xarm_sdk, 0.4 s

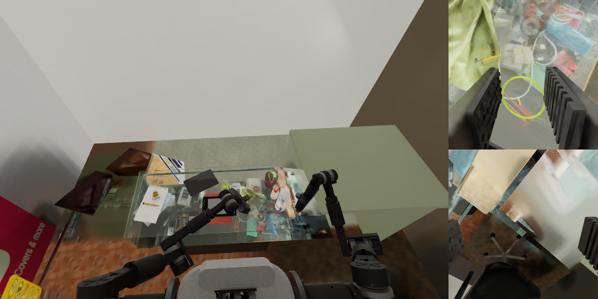R 483 -430 96, 0 0 -100, 67 -75 0, 80. L 528 -114 57, 20 -45 -87, -89 -46 3, 29. Camera -43 21 1268, 64 -2 -77, -5 -100 -2
right.set_servo_cartesian([482.7, -430.0, 95.6, -180.0, 0.1, 41.8])
right.set_gripper_position(850)
left.set_servo_cartesian([528.2, -114.1, 57.1, 178.0, -29.7, -61.7])
left.set_gripper_position(307)

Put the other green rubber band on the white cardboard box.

right.set_servo_cartesian([482.8, -430.0, 95.6, -179.9, 0.2, 41.7])
left.set_servo_cartesian([622.5, 104.4, 65.3, 174.1, -29.7, -24.1])
left.set_gripper_position(197)
